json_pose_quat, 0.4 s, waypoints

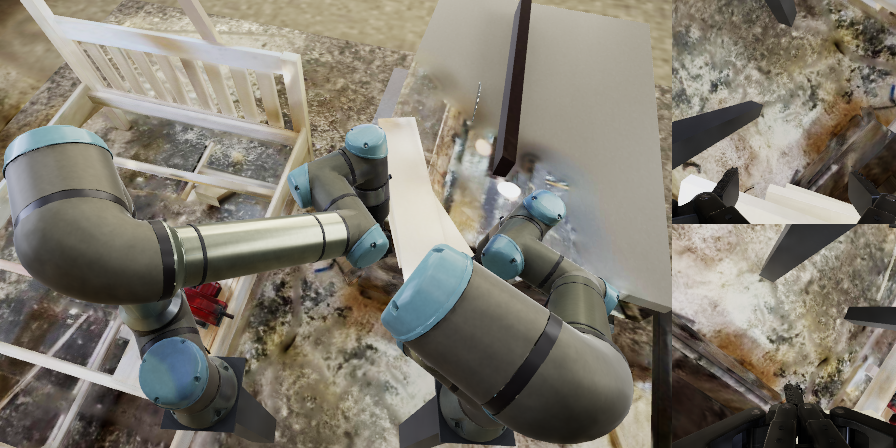R 302 -318 48, -1 23 -97, -41 89 21, 0. L 327 -78 146, -13 -14 -98, 92 34 -17, 88. Camera -153 -3 987, 53 2 -85, 4 -100 0
{"right": {"position": [0.302, -0.318, 0.048], "rotation": [0.019, -0.208, 0.971, 0.114], "gripper": 0.000}, "left": {"position": [0.327, -0.078, 0.146], "rotation": [0.013, -0.566, -0.819, 0.093], "gripper": 0.088}}

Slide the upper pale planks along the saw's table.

{"right": {"position": [0.323, -0.307, 0.056], "rotation": [0.021, -0.207, 0.972, 0.112]}, "left": {"position": [0.326, -0.079, 0.146], "rotation": [0.013, -0.566, -0.819, 0.092]}}
